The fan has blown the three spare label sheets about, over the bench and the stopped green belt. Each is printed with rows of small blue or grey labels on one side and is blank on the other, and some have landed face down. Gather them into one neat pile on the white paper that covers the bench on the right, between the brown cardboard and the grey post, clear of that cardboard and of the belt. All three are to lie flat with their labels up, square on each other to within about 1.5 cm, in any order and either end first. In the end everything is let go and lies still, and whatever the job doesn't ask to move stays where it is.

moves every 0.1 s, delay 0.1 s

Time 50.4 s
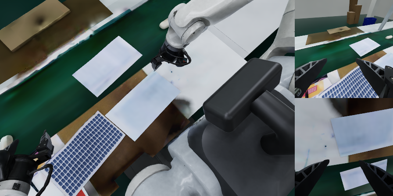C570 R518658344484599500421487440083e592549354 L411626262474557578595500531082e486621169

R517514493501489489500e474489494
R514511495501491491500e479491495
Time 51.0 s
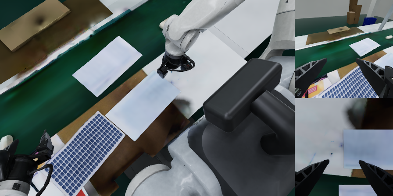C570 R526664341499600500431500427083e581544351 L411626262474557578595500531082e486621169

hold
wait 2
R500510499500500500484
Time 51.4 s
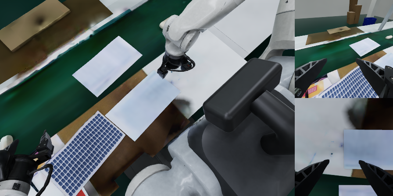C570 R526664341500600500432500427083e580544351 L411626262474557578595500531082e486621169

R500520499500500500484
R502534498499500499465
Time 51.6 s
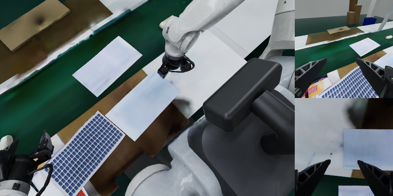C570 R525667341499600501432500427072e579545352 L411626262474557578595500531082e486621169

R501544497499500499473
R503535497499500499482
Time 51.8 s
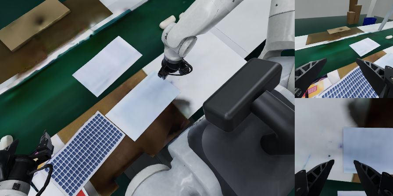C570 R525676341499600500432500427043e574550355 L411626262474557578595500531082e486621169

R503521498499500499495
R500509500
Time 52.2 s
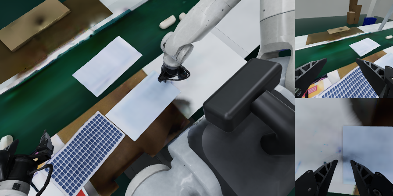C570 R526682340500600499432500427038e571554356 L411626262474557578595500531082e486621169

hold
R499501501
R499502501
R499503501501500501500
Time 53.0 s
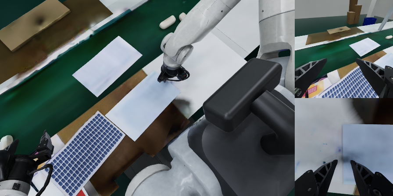C570 R526683341499600500432500427038e571555356 L411626262474557578595500531082e486621169

R500503500
R500503500
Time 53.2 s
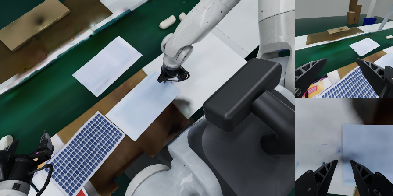C570 R526683340499600500432500427038e570556356 L411626262474557578595500531082e486621169

R500503500
R500503500
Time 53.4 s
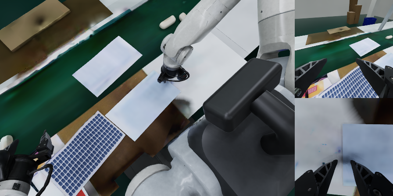C570 R526684340499600500432500427038e570556357 L411626262474557578595500531082e486621169

R500502501
R500503501
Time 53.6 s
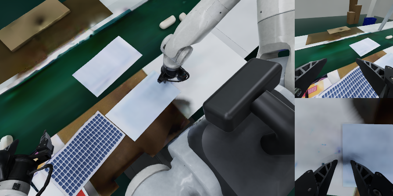C570 R526684340499600500432500427038e570556357 L411626262474557578595500531082e486621169

R500503500
R500503500
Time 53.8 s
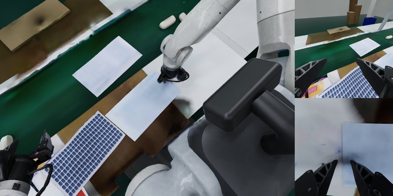C570 R526685340499600500432500427038e570557357 L411626262474557578595500531082e486621169

R500503500
R500500500
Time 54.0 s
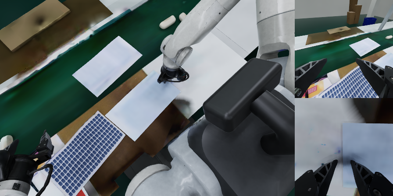C570 R526685340499600500432500427038e570557357 L411626262474557578595500531082e486621169

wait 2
R501499500
R501498500
R501498500
hold
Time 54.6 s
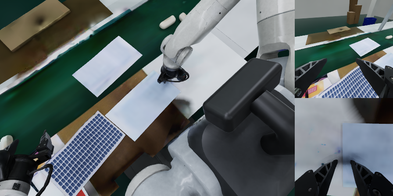C570 R525685340499600500432500427037e570556357 L411626262474557578595500531082e486621169

R501499500500500500463
R501499500500500500463
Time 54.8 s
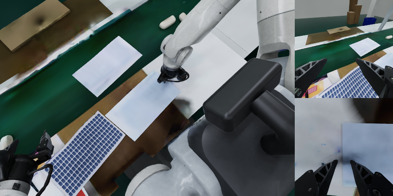C570 R526684340499600500432499427023e570556357 L411626262474557578595500531082e486621169

R501499500500500500478
R501499500500500500492
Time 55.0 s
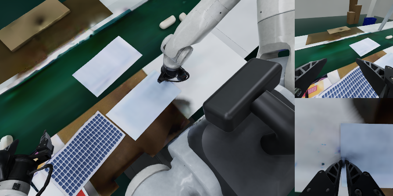C570 R526684340499600500432499427009e570556357 L411626262474557578595500531082e486621169

R501500500500500500492
R500500500500500500492
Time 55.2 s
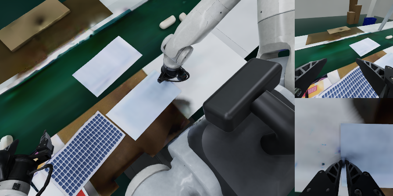C570 R526684340499600500432500427009e571556357 L411626262474557578595500531082e486621169

hold
R501493500
R501486501501500499492
R506471505505501496492
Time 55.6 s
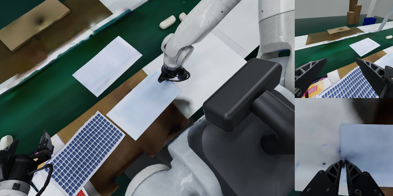C570 R526683340500600500432500427009e571554356 L411626262474557578595500531082e486621169

R510459507508501493492
R514448512513501489492
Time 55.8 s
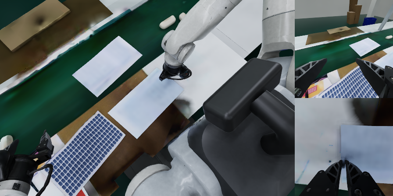C570 R529676342505600504431506428009e572550354 L411626262474557578595500531082e486621169

R520443516517502485492
R523441518519502483492
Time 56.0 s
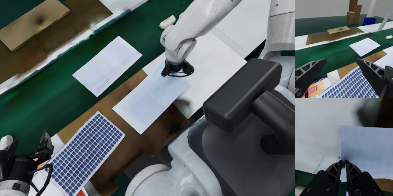C570 R534665345515598514431521431009e572542349 L411626262474557578595500531082e486621169

R525442520520502481492
R526443521520502480492
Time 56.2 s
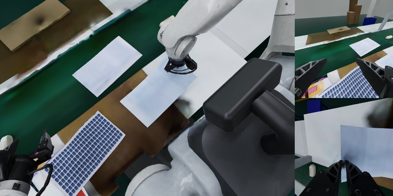C570 R541650349533589530435545438009e570533340 L411626262474557578595500531082e486621169

R526443520520503481492
R528447522517503483492
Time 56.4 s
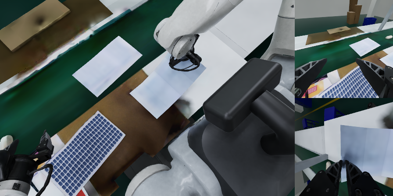C570 R546641353544581539440559445009e568528334 L411626262474557578595500531082e486621169

R531451524515502485492
R539457528511502489492e508477462
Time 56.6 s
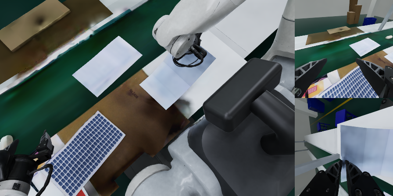C570 R552631357554570547448571454009e568524328 L411626262474557578595500531082e486621169

R544462529507501492492e517478461
R549464533506502495492
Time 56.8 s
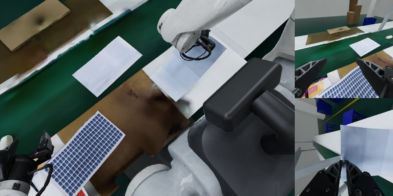C570 R563620365560561552455579460009e572519320 L411626262474557578595500531082e486621169

R551469532504501497492
R553472532502501498492e544492483
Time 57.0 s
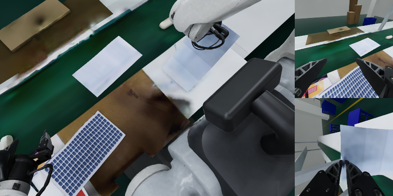C570 R570615371561558554456581462009e578517317 L411626262474557578595500531082e486621169

R553472531502502498492e541495480
R553471533503502498492
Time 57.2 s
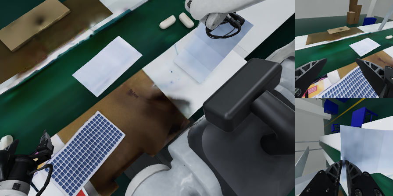C570 R581609378562556555458583462009e588516314 L411626262474557578595500531082e486621169

R552475533502502499492
R543482528
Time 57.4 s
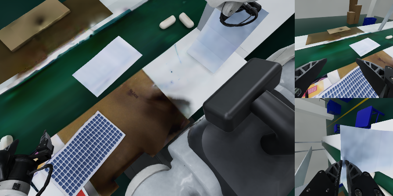C570 R594602387564553556461585464009e600517312 L411626262474557578595500531082e486621169

R534486524e527507494
R511495508e503498492
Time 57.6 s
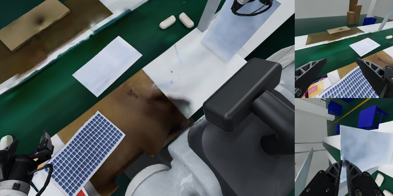C570 R601599392564553555460585464009e606519312 L411626262474557578595500531082e486621169

R493501493500501502492
R469510477498499503492
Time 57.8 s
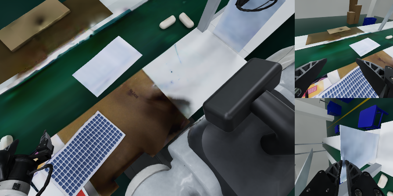C570 R601599391564554554458584465009e604518310 L411626262474557578595500531082e486621169

R455515466497499504492
R450522464496498504492e453489489
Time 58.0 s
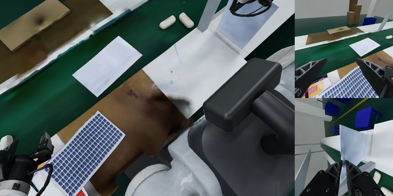C570 R592603383562558552455581463009e598516308 L411626262474557578595500531082e486621169

R451527465495498506492e456493493
R454533466493499507492
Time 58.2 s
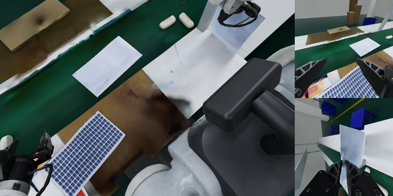C570 R582608376559563550451578460009e589514307 L411626262474557578595500531082e486621169

R455538468491499509492
R455540469490499511492
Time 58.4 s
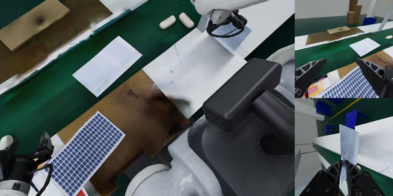C570 R575614370556568547447573457009e584514307 L411626262474557578595500531082e486621169

R456540469491499511492
R458542469490499512492
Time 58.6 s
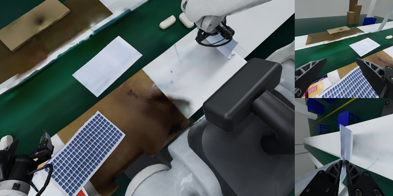C570 R566623364550576542441565452009e580515311 L411626262474557578595500531082e486621169

R459545468488498513492
R462547468487499515492
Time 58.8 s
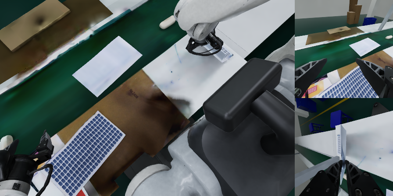C570 R558631357542583537436556447009e576516315 L411626262474557578595500531082e486621169

R464548468486500516492
R467550469486500516492
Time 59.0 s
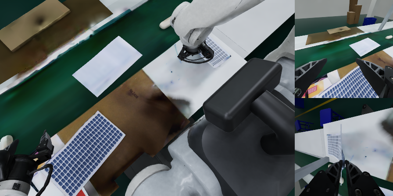C570 R550641351532590529430543442009e574519321 L411626262474557578595500531082e486621169

R469552469486499516492
R474554470486499514492
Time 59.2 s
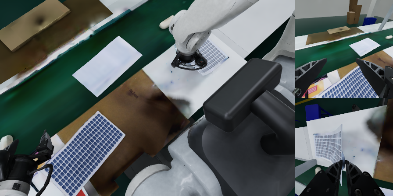C570 R541654344517597518426524438009e571525331 L411626262474557578595500531082e486621169

R477554472487500513492
R482549478490500510492
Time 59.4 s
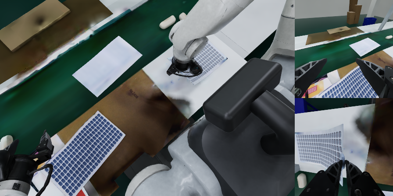C570 R536662339509599511424514436009e569530336 L411626262474557578595500531082e486621169

R488545482492500507492e484538530
R491533487495501504492e487530521
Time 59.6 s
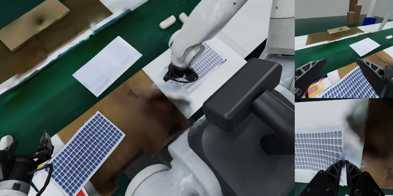C570 R533672335502600505424505435009e565537343 L411626262474557578595500531082e486621169

R493524490497501502492
R493514494
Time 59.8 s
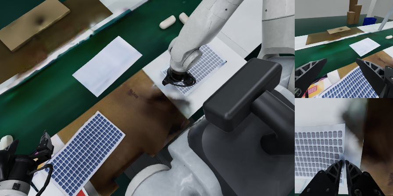C570 R532678333500600502423501436009e563543347 L411626262474557578595500531082e486621169

R496508496
R497503498
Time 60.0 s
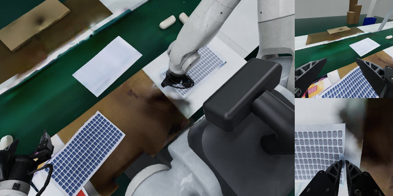C570 R531681332500600501423501436009e561545348 L411626262474557578595500531082e486621169

R497501499
R497500500
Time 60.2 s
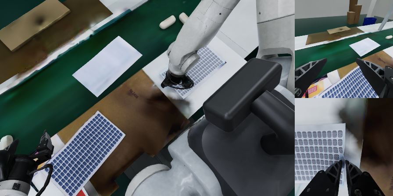C570 R531681332500600501423501436009e560546348 L411626262474557578595500531082e486621169

R498500500
R498500499
R498500499
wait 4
R500500500500500500529
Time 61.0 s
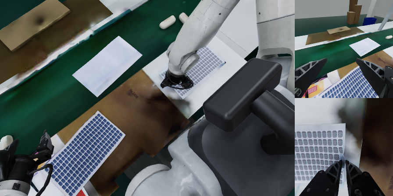C570 R530681332500600501423500436009e560546348 L411626262474557578595500531082e486621169

R500499500500500500529
R498493499500500500517
